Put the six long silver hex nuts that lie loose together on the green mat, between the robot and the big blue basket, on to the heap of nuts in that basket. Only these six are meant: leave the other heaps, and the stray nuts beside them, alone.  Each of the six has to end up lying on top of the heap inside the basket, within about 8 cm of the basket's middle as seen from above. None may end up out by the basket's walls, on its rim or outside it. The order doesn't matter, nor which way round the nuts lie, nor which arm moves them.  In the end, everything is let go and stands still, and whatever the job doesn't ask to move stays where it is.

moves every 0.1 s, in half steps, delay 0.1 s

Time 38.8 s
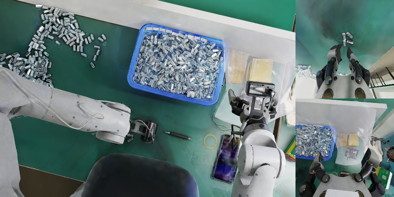C579 R576764306509555583599500489121e556764184 L476811278500600500477500403015e413702289

hold
L504508501500508498500
L506514501500514498500
L502514502500510500500
L500514500
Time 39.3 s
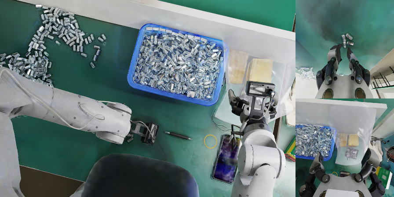C579 R576764306509555583599500489121e556764184 L477812278500600500472500404015e414702289

L500516502
L500516500
L500512500
L500512500
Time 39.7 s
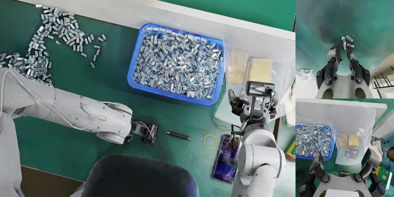C579 R576764306509555583599500489121e556764184 L477815278500600500471500404015e415704289

L500508500502500500485
L500504500502500500485
L498502498500500500494
hold
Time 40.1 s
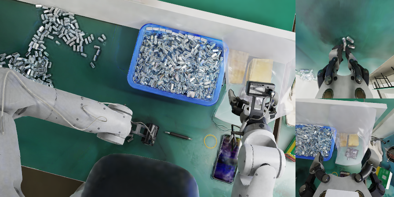C579 R576764306509555583599500489121e556764184 L477816278501600501471501404006e416704289

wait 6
L500488500
L500472500
L511440516502494498496
L521416530503486495496
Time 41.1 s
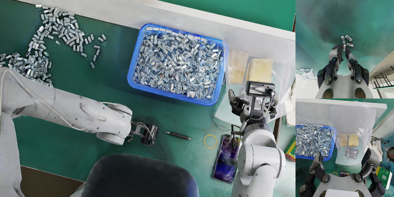C579 R576764306509555583599500489121e556764184 L477812278500600500471500404006e415702289

L537408552504480491496
L543414561506478491496e485476499
L552424573507478493496e498488500
L556432576504480491496
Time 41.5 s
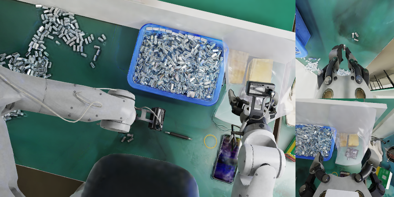C579 R576764306509555583599500489121e556764184 L484795287504600503485503401006e412696289

L553448571505482493496
L546462564505484495496
L542470557503486495496
L541474561503486493496
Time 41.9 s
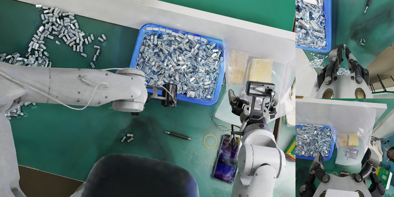C579 R576764306509555583599500489121e556764184 L493786300508600506497506400006e416694290

L543478563505484493496
L534484548503486495496
L536488546503484495496
L539492553505482493496
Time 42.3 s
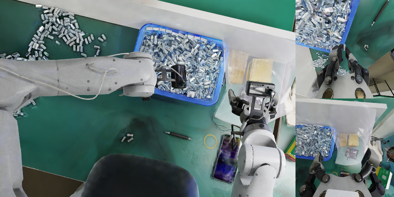C579 R576764306509555583599500489121e556764184 L501782310511599509508508401006e421694291

L539496553505480493496e529522500
L534502544503480493496e526524499
L521504524501486496496
L517504521501488496496
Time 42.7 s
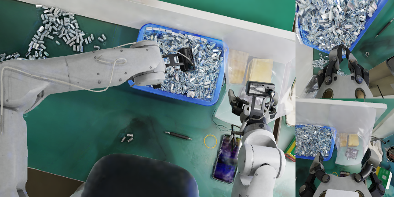C579 R576764306509555583599500489121e556764184 L508781320514598513521510403006e427697291

L519506523503486495496
L515506522503486495496
L513506514501490496496
L511506514501490496496
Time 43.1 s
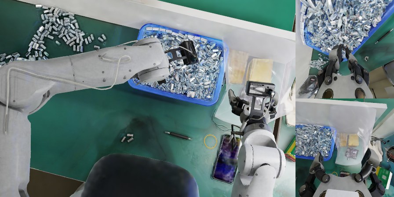C579 R576764306509555583599500489121e556764184 L511782323515598516530511405006e429698291

L511506512501488496496
L508506511501490496496
L508506511
L508508511
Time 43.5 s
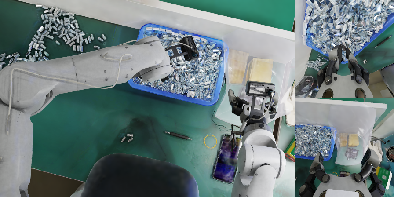C579 R576764306509555583599500489121e556764184 L512783326517597518536510407006e431700291

L508506509
L505504505
hold
hold
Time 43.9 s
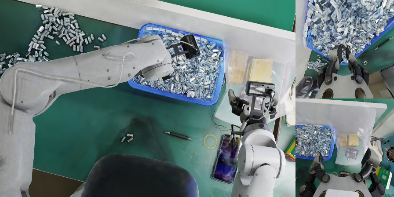C579 R576764306509555583599500489121e556764184 L513784327517597518537510408006e432700290

hold
L500500500502500500514
L500500500502500500507
hold
L496500503
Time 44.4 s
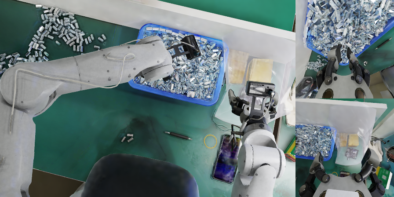C579 R576764306509555583599500489121e556764184 L514784327517597518537511408013e432700290

L496502503
hold
hold
L492492489
L485486478
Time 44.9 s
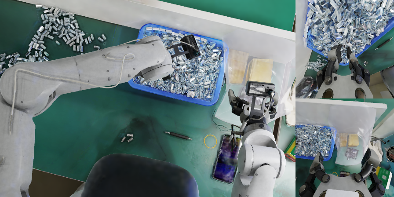C579 R576764306509555583599500489121e556764184 L513784327517597518537511408013e431700291

L473482459498496502500
L464484444496492503500
L466486444494492501500
L466494444494492501500
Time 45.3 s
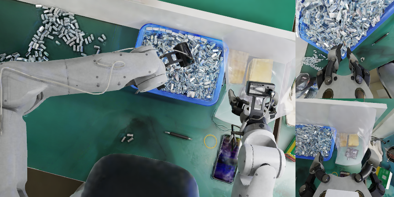C579 R576764306509555583599500489121e556764184 L508782318515597518541510409013e424699291

L463500440496492501500
L460504435496494503500
L458512435495492503500
L460516437495492503500e465520489
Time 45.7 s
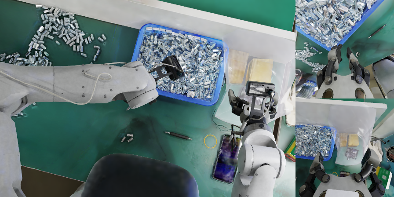C579 R576764306509555583599500489121e556764184 L500782307513598516547508412013e417699290

L460518437495492503500e465522489
L464520434494492501500
L463524438494492501500
L461530439495492503500
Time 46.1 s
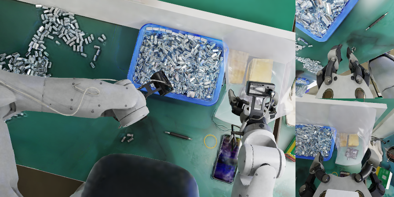C579 R576764306509555583599500489121e556764184 L492785294511598514552506415013e410702288

L463534440495490503504
L465536440495490503500
L470530453495492503500
L472534455495492503500
